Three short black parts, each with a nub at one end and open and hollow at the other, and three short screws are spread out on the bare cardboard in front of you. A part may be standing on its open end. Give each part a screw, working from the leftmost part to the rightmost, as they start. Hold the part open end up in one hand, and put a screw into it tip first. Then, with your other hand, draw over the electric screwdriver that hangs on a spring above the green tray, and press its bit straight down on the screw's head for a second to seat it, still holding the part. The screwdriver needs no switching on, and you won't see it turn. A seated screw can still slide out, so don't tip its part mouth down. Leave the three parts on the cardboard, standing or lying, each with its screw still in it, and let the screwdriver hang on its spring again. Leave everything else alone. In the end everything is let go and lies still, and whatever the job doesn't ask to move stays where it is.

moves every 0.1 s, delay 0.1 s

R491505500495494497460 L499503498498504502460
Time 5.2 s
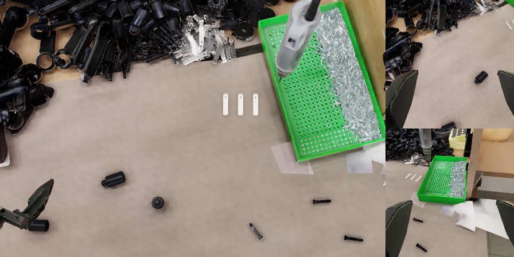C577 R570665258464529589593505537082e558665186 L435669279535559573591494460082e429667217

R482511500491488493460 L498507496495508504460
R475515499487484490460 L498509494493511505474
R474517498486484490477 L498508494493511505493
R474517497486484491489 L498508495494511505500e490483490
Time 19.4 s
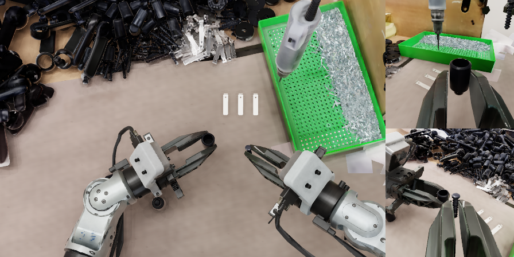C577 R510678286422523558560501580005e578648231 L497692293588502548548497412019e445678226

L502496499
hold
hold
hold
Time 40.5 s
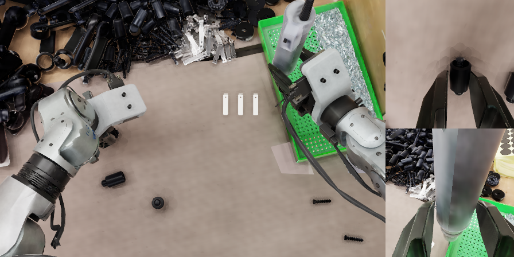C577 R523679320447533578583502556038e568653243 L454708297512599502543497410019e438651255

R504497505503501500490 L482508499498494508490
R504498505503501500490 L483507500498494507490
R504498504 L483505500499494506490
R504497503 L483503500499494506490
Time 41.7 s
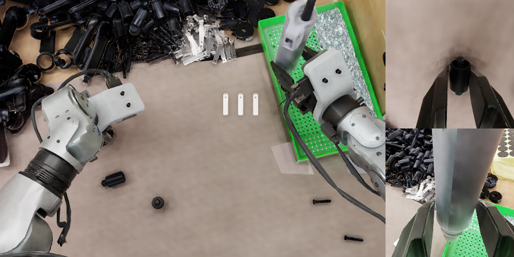C577 R524679321447531579583501556038e568653243 L451710298506600501547498412019e440652256

R500496501 L497502498
R500497501 L497502498
R499497501 L498502498
R499498500 L498502498
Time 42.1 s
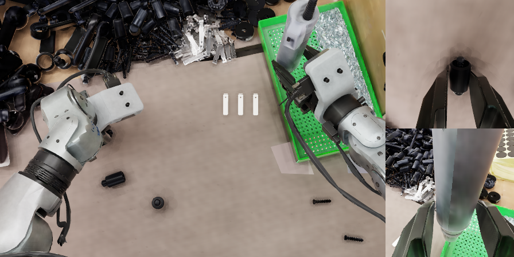C577 R524679321447531579583500555038e568653243 L451710298506600501547498412019e440652256

L497502498
L498502498
L498502498
L498502498
L498502498
L498502498
R499499500500500500533 L498502498500499501523
R499500500500500500533 L498501498500499501523
R500500500500500500529 L500501498499500500519
R500500501500500500509
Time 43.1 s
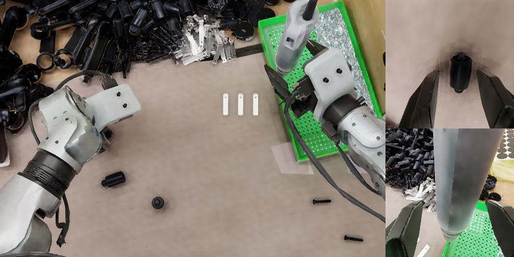C577 R524679321447530579583501556065e568653243 L450710298504600501549499413039e440652256

L503500500
L503500500
L503500500
L503500500
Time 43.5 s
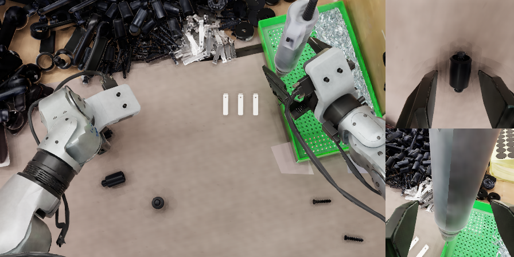C577 R524679321447530579583500555069e569653242 L450710297504600500548498412041e440652256

L503500500
R507496488 L503497500
R515492477 L503494500
R519491466497497498500 L503491500
R515492464495493496500 L503488502
R510499467491489493500 L505486504
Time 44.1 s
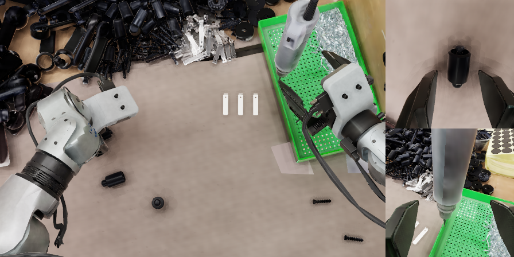C577 R531677313447533578583498556069e574649237 L448710296503600499549497413041e439651256

R505507471488487491500 L506484506502501498500
R503513475486486489500 L506484505502501499500
R503515477485486488500 L506484505502502499500
R505518477485486487500 L506484504502502499500
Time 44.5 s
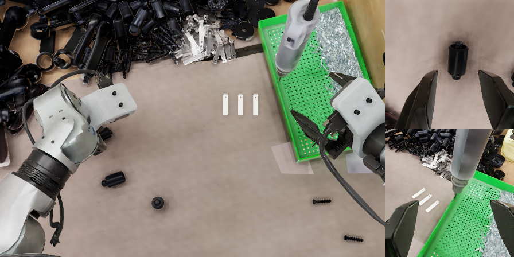C577 R532677304440548564572498569069e578642234 L448707296503600499549497413041e438650256

R507518477486487486500 L506484503502502498500
R509519477487487485500 L507484501502503498500
R509519478488487484500 L508484499502503499500
R509519478489487483500 L511486496502504499500
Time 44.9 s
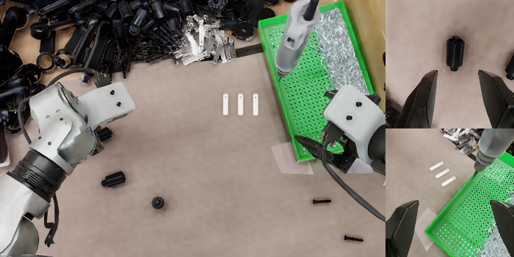C577 R533682297439565545559499581069e578638236 L448703296503600499549497413041e437648255

R510518477489487482500 L512488494502504499500
R510518477490487482500 L513490492501505499500
R511518478490487482500 L513492491501505498500
R511518478491487482500 L513493490501505498500
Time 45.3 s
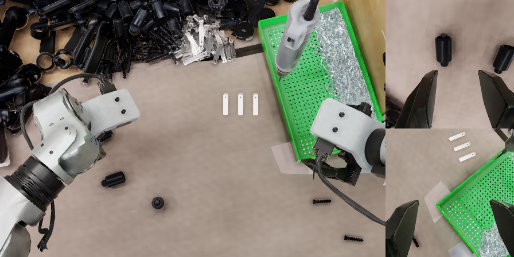C577 R534686290447580527543498590069e577635238 L450701292501600499545498411041e435646254

R510517478492487482500 L512494489501505499500
R509517477493487481500 L513493490501505499500
R509517478494486481500 L513493489501505499500
R509517478495486481500e496504506 L513494489500505498500
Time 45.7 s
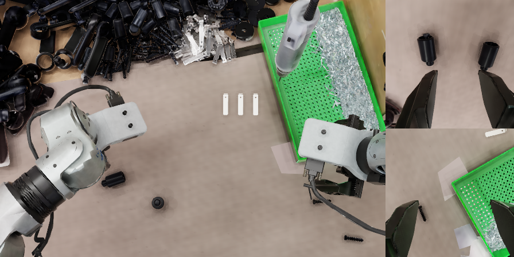C577 R536690283462591513527498596069e575634241 L452700288500600498541499409041e434646253

R510516478496487481500e496504506 L512494489500505498500
R508510486498492487500 L510494494501503498500
R509509488498493487500 L509494494501503499500
R507510488498492488500 L510495494501503499500
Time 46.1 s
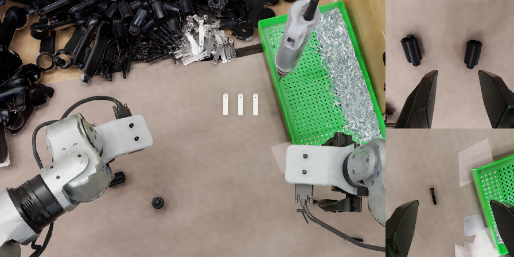C577 R538694277478597505512498599069e574634243 L454700284499600497538498408041e433646252

R506510487498492488500 L509495494501503499500
R506508491499495492500 L507496496501503498500
R506507492499496493500 L507496497501503498500
R505506493499496493500 L507496498501502498500
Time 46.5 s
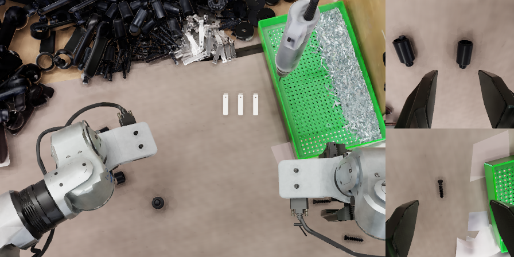C577 R539696274488599502503498600069e573634245 L455699282499600497536498407041e433646251

R505506493499496493500 L508495498501502498500
R505506493499496493500 L508495498501502498500
R505506492499496493500 L508495497501503498500
R505506492499495493500 L507496497501503498500
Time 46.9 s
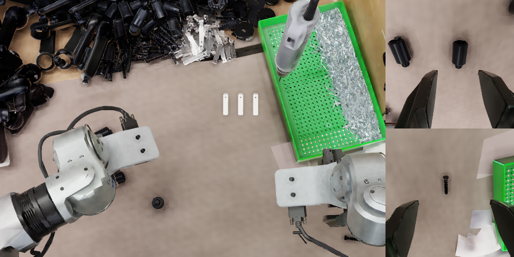C577 R539697272495600501498499600069e572634246 L456699280499600498535498406041e432646251

R504505494499497495500 L506496499
R504504497499499497500 L506496501
R503502498 L505496502
R503502499 L505496502
